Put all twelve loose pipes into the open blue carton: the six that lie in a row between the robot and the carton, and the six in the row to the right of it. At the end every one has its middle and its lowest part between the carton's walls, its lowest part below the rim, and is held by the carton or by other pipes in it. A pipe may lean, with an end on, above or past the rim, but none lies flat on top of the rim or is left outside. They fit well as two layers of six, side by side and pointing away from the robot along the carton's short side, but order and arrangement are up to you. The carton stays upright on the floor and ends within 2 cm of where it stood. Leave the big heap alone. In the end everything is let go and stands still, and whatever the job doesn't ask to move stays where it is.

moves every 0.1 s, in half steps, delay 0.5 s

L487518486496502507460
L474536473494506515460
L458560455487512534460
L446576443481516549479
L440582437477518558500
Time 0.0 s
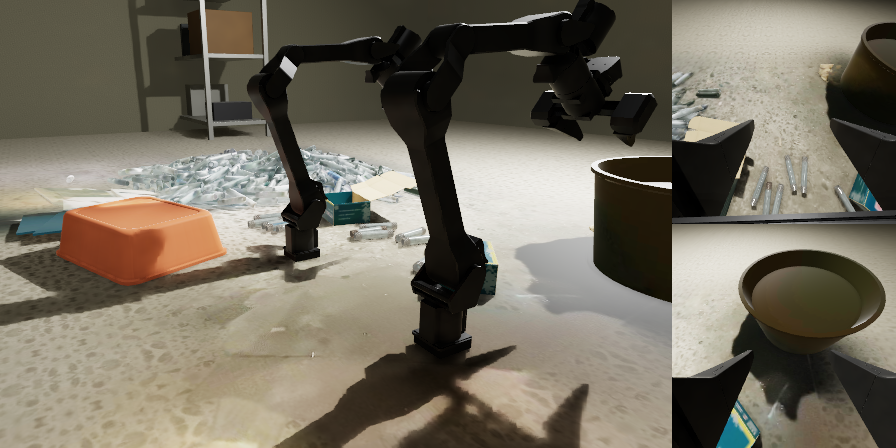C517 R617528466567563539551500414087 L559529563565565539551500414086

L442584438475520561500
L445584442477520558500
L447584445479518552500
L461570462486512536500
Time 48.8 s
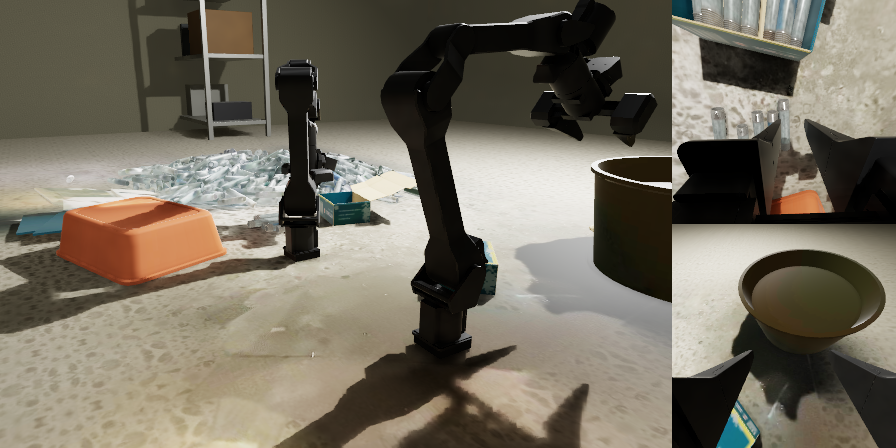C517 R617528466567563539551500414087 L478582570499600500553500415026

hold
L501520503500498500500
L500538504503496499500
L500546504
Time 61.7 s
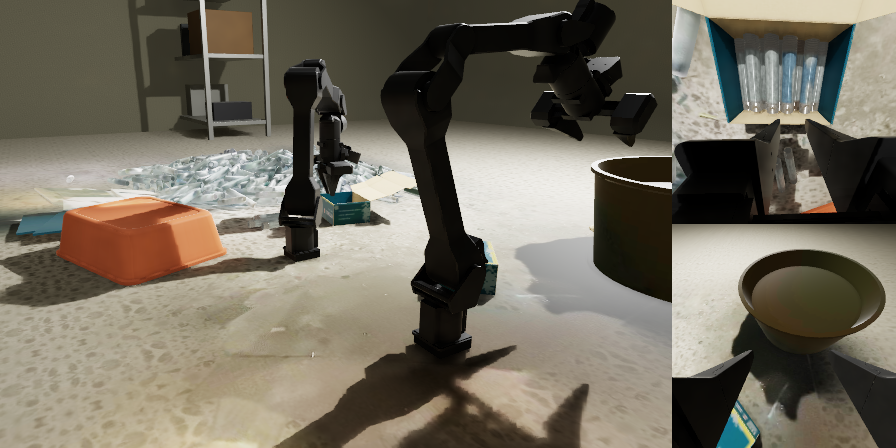C517 R617528466567563539551500414087 L490579589499600501538501408028

L469520486
L490506497
L502500501
hold
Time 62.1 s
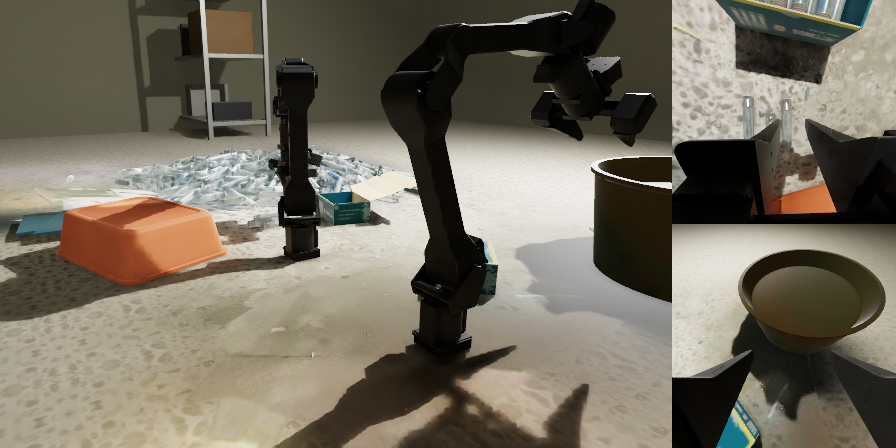C517 R617528466567563539551500414087 L466581579499600501550502413028

hold
hold
L501522498
L500542500
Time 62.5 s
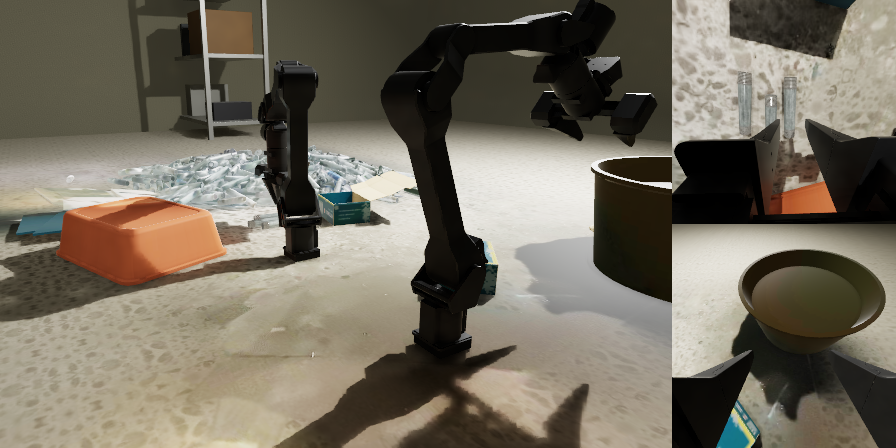C517 R617528466567563539551500414087 L463583577499600501550502414028

L500552500
L499550502
L499536502
L500524500
L502516501
L504516497
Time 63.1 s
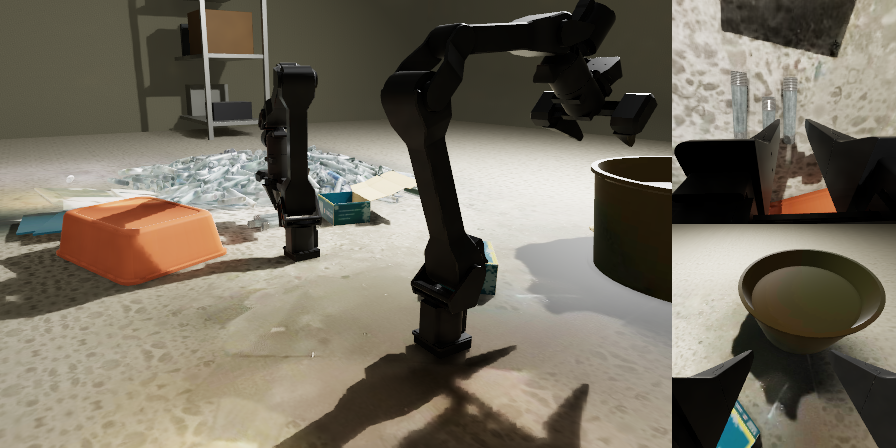C517 R617528466567563539551500414087 L463590577499600501550501414028

L501508498503500499482
L501504498501500498482
L500500500500500500493
L500500500500500500494
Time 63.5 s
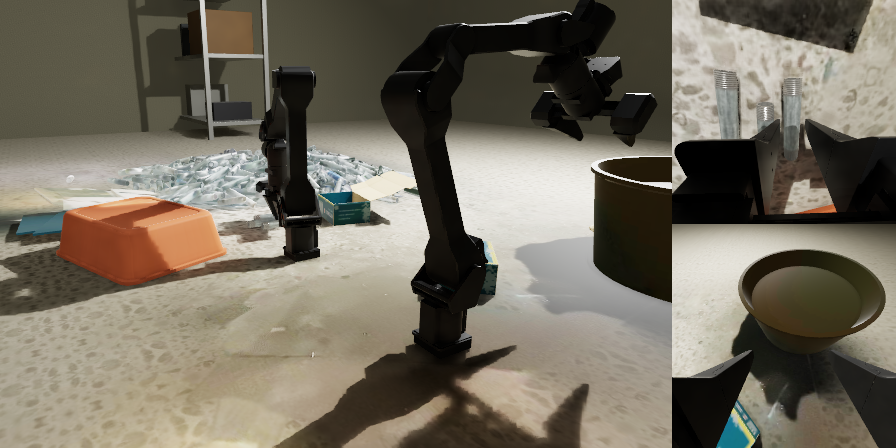C517 R617528466567563539551500414087 L463596577499600501550501414028

L500500500500500500494
L500500500500500500504
hold
L505464503
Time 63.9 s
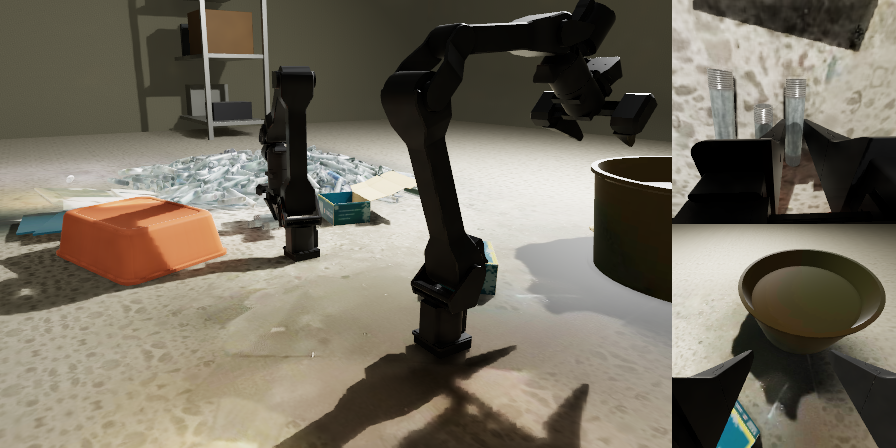C517 R617528466567563539551500414087 L463597576499600501551502414017

L511426506
L549406532500506500500
L584408555501512498500
L610430575501516498500
L617450579501518498500
L623474584500520500500
L622486586500518500500
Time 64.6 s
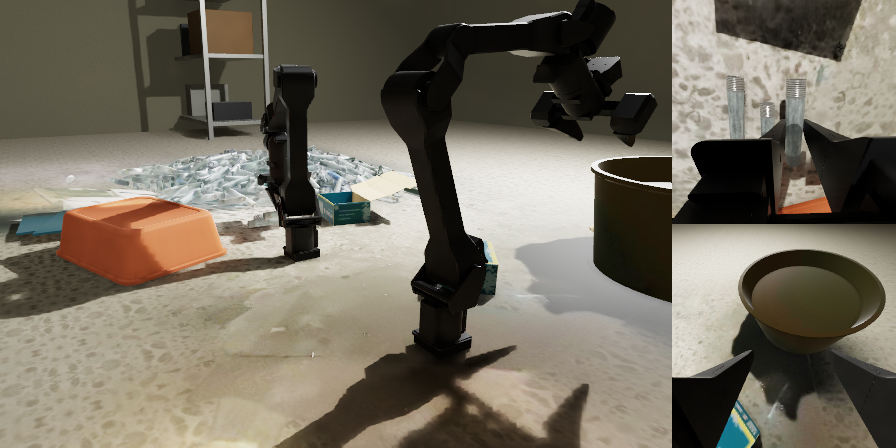C517 R617528466567563539551500414087 L466586579499600500549501413017

L594510567500510500500
L570526548501506498500
L533520524
L511504510
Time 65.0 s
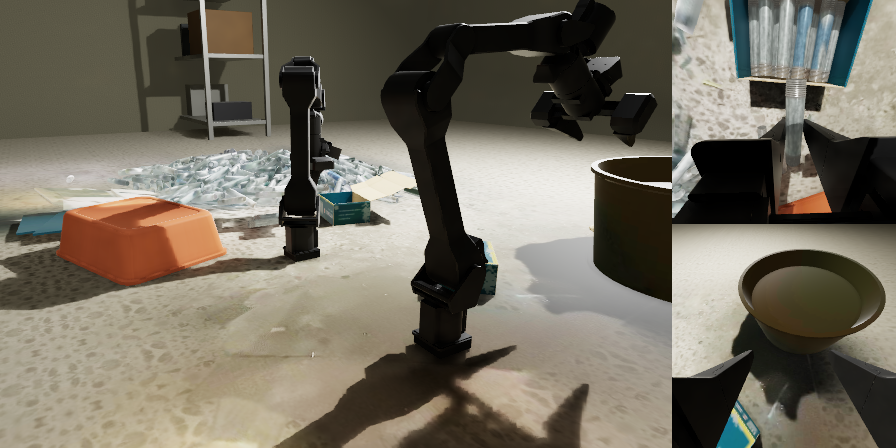C517 R617528466567563539551500414087 L490575595499600501537501407017

L501496503
hold
hold
hold
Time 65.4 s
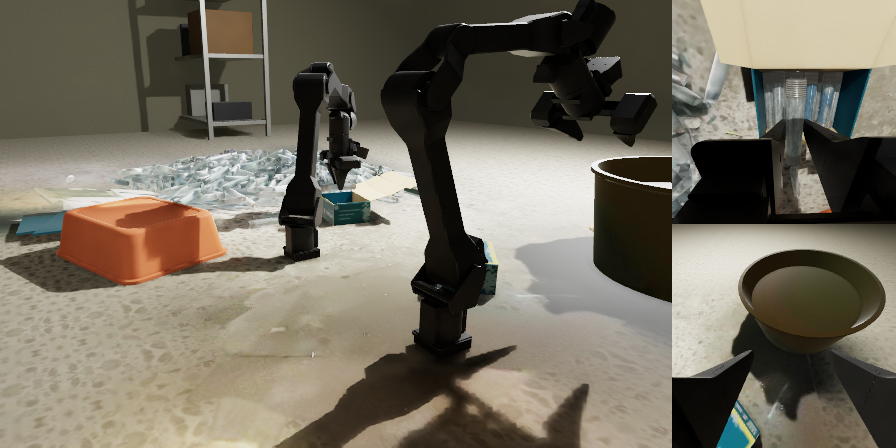C517 R617528466567563539551500414087 L505579605499600501532501405017

hold
L499512502
L502524501
L502534501
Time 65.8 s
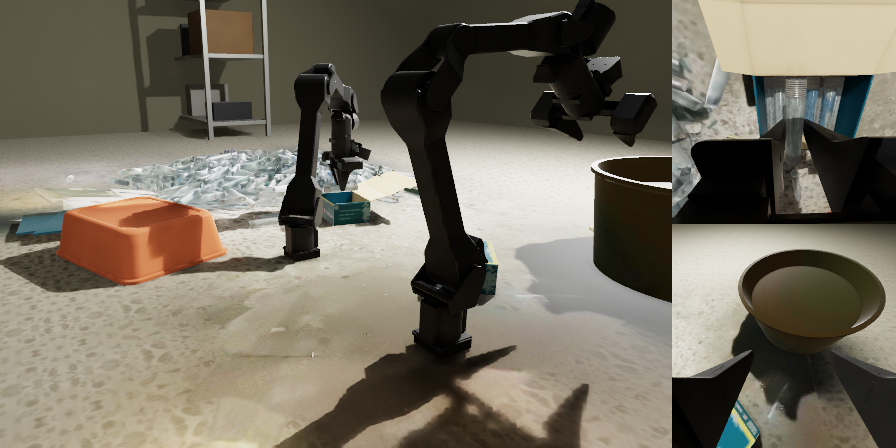C517 R617528466567563539551500414087 L504579605499600501532501405017

L502542501
L499534502
L499524502
L500510500500500500514
L500504500500498500511
L500500500500498500506
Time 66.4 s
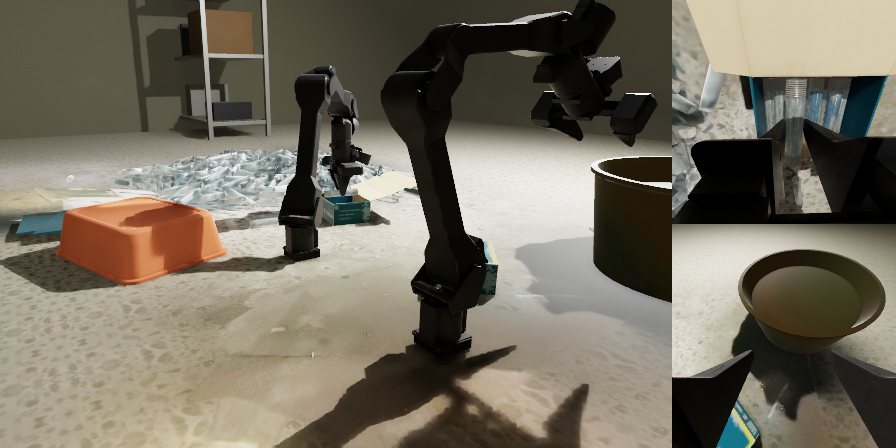C517 R617528466567563539551500414087 L505585605499600501532501405017

hold
hold
hold
L489468494
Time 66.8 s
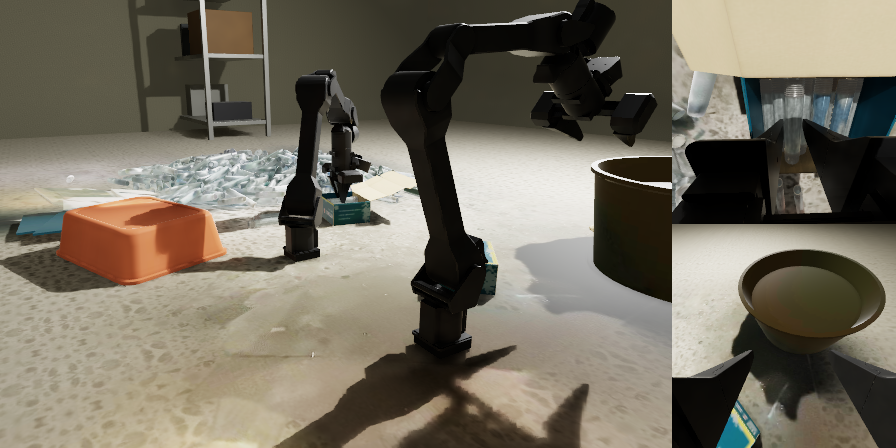C517 R617528466567563539551500414087 L505588605499600501532501405031

L477438488
L428452465502496501500
L383484444501494503500
L361506434499490502500
L363510433499488502500
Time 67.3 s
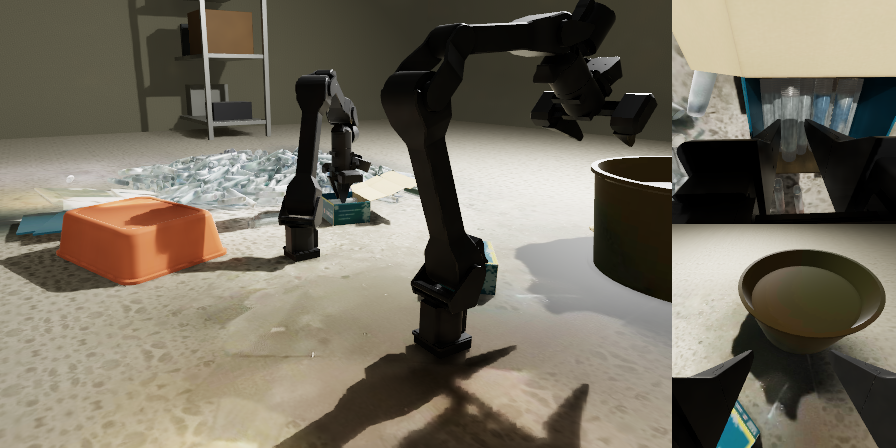C517 R617528466567563539551500414087 L504586605499600502533502406027

L365518434499488502500
L362520435501488503500
L388518446499492502500
L413514459499494502500
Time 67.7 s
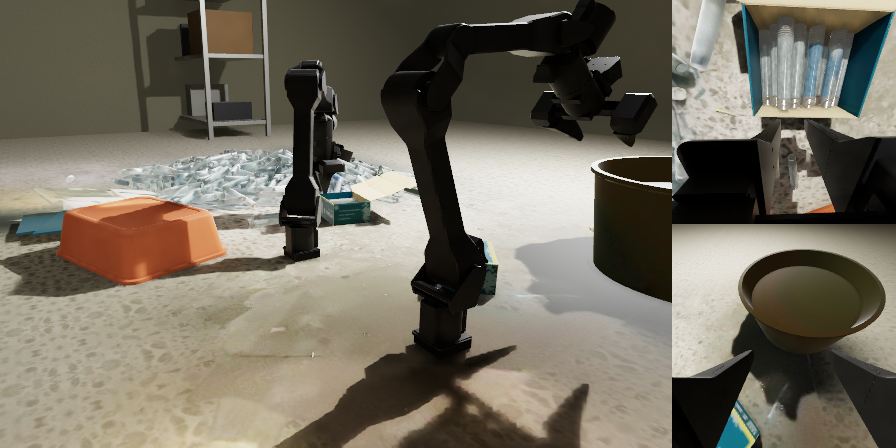C517 R617528466567563539551500414087 L484579596499600501537501407027

L459508479
L487504491
hold
hold
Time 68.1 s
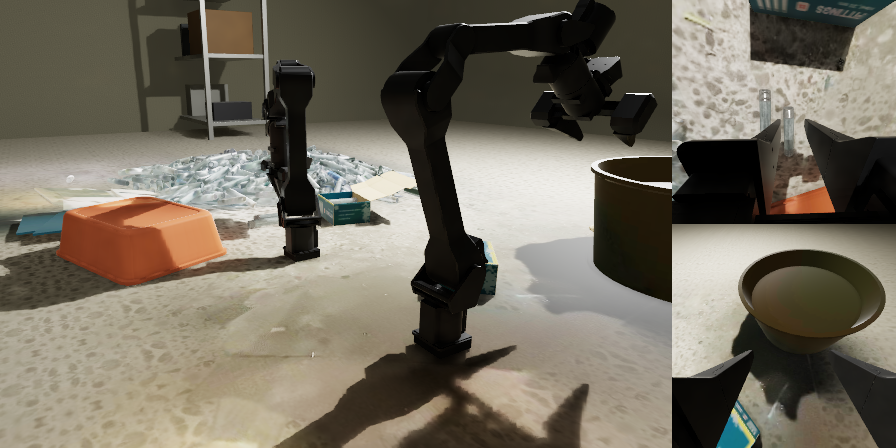C517 R617528466567563539551500414087 L458582583499600501544502410027

hold
hold
L500520500
L499540502
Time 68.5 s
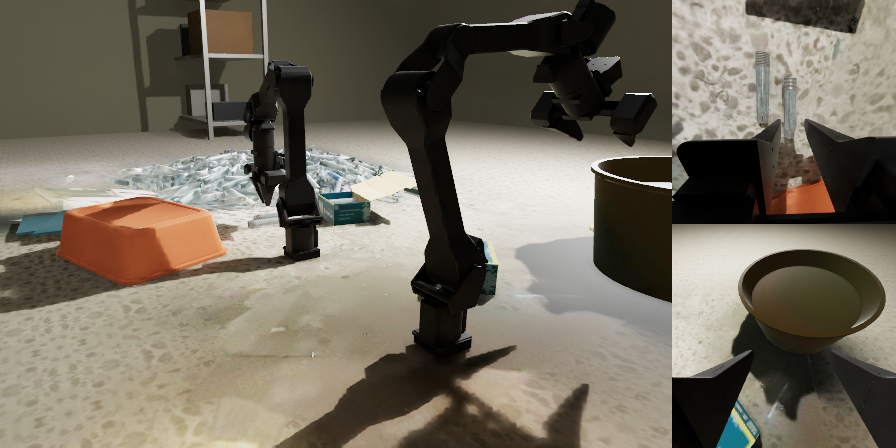C517 R617528466567563539551500414087 L453583581499600501545501411027

L500550500
L500548500
L500540500
L500534500
L500522500
L500514500
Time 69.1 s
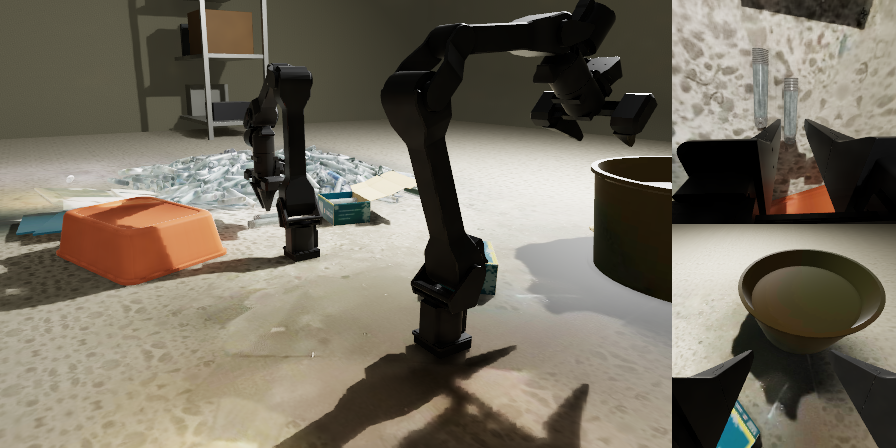C517 R617528466567563539551500414087 L453589581499600501545502411027

L500508500501500498484
L500504500501500498484
L500502500500500500492
L501502498500500500494
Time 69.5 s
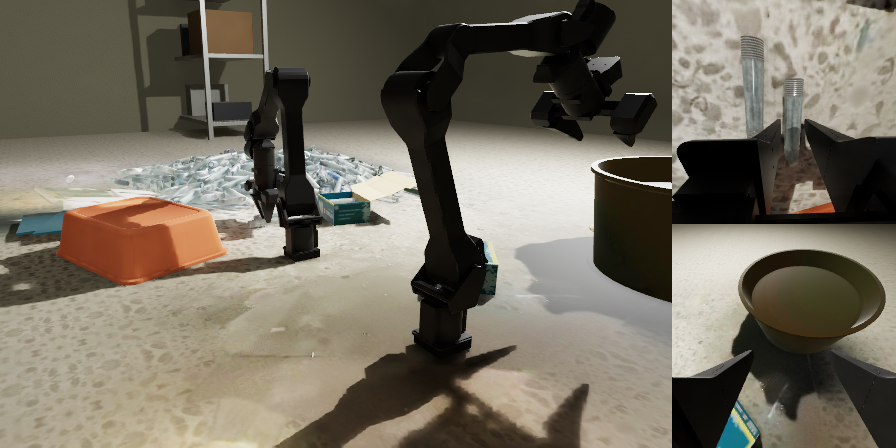C517 R617528466567563539551500414087 L453596581499600501545502411027

L500500500500500500494
L500500500500500500494
L500500500500500500504
L506472501
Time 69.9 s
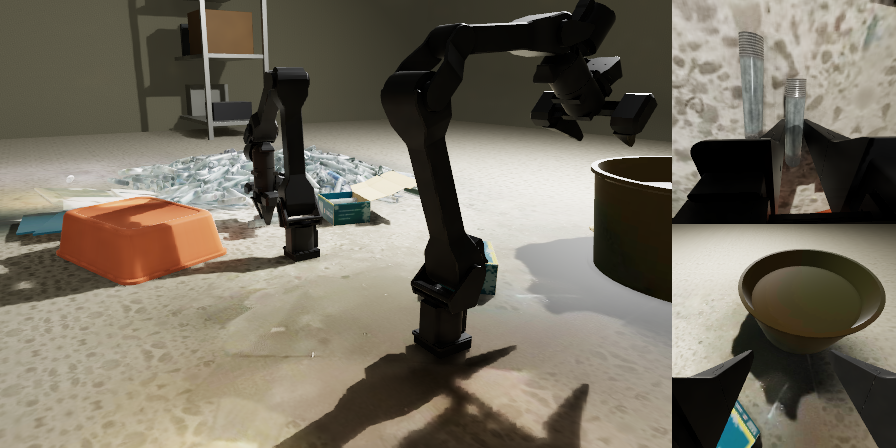C517 R617528466567563539551500414087 L453597581499600502546502411017

L515442501
L555428511500502500500
L593432521500504500500
L616442529501508498500
L621452527501510498500
L624464526501512498500
L627470528501512498500
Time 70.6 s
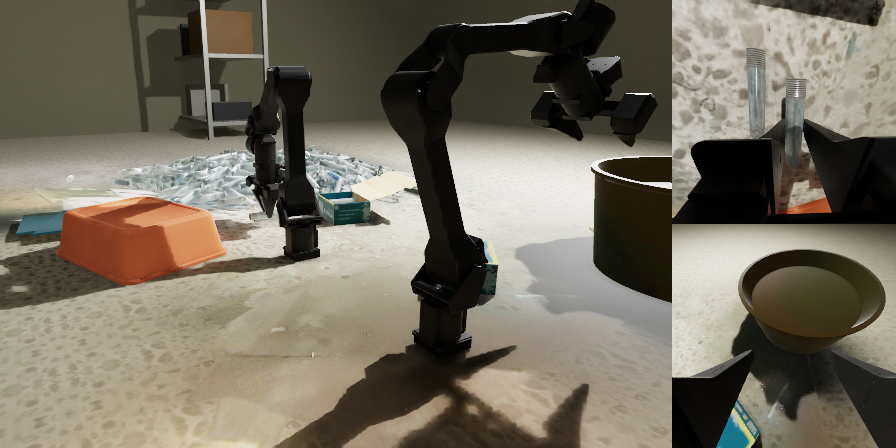C517 R617528466567563539551500414087 L457588581499600501545501411017

L625480529501510498500
L625486529500510500500
L596504523
L569516515
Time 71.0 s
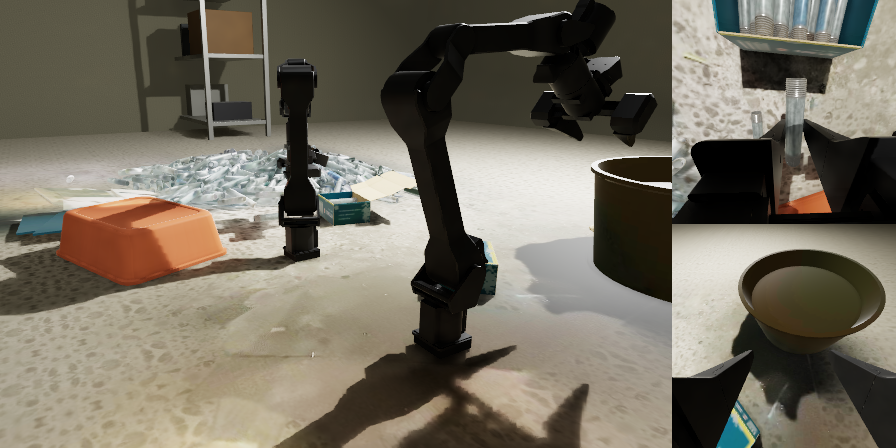C517 R617528466567563539551500414087 L481579587499600501538502408017

L529514509
L509502505
hold
hold
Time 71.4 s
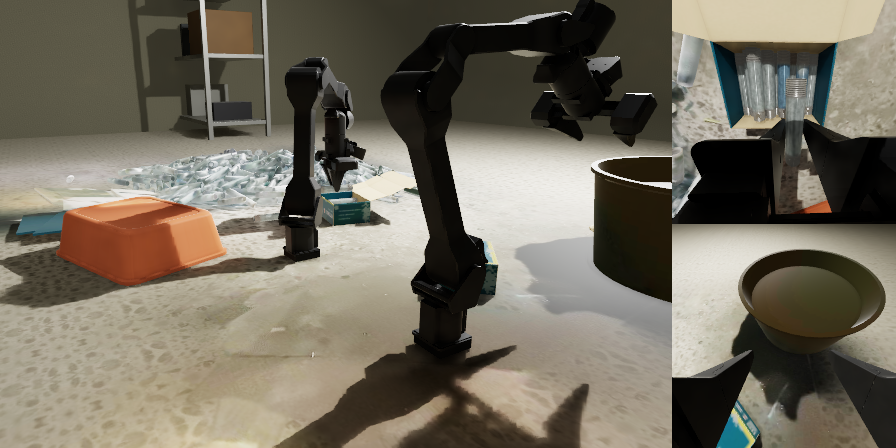C517 R617528466567563539551500414087 L505577592499600501532501405017

L502496501
hold
hold
hold
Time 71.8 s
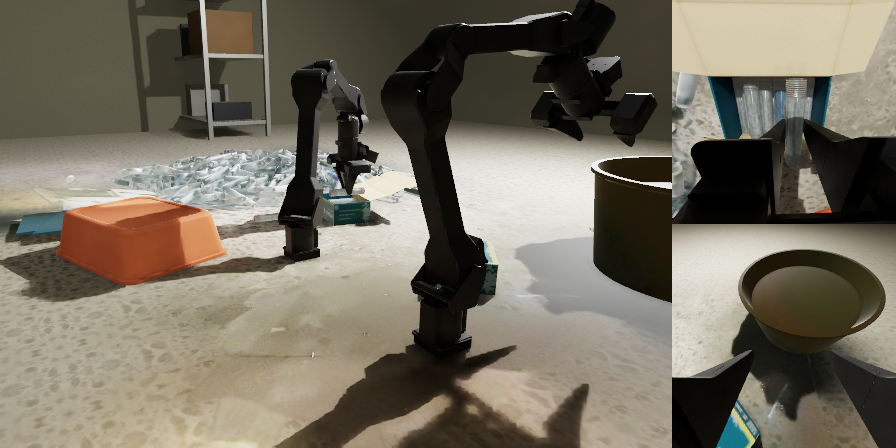C517 R617528466567563539551500414087 L508579593499600501533502406017

hold
L499512502
L496522503
L497536501
L500544500
L500536500
L500526500
L500512500498500499514
L500504500498500499511
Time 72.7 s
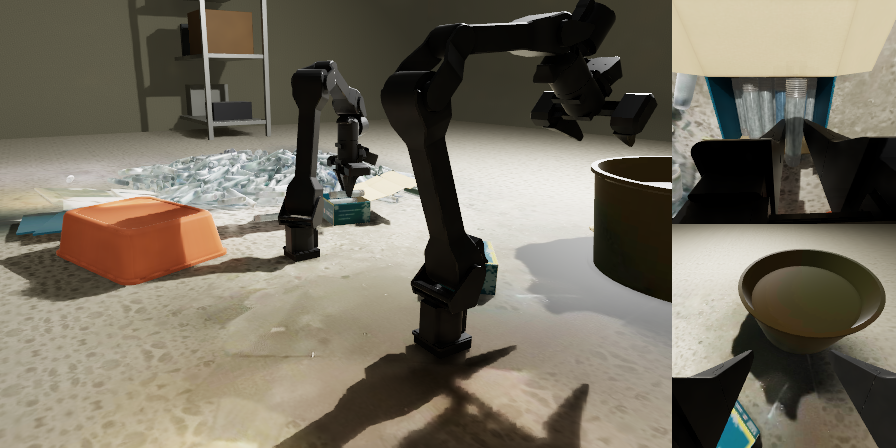C517 R617528466567563539551500414087 L508582594499600502533502406017

L500500500500500500506
hold
hold
hold
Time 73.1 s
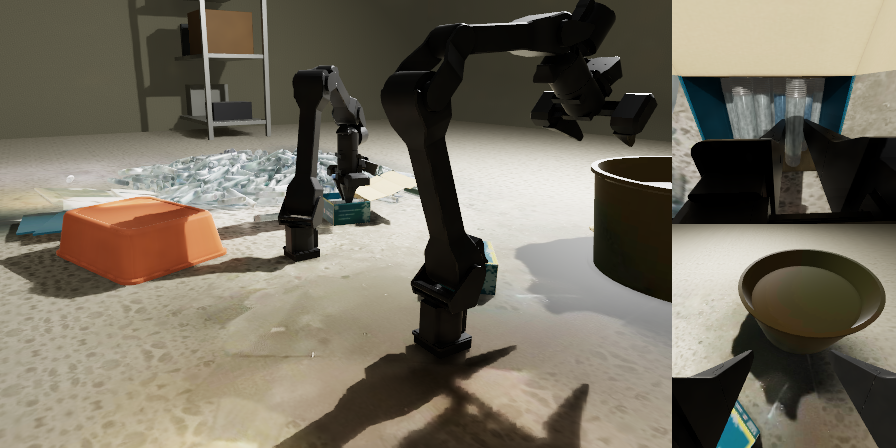C517 R617528466567563539551500414087 L508588594499600502533502406021

hold
L489470499
L481440497
L427450498
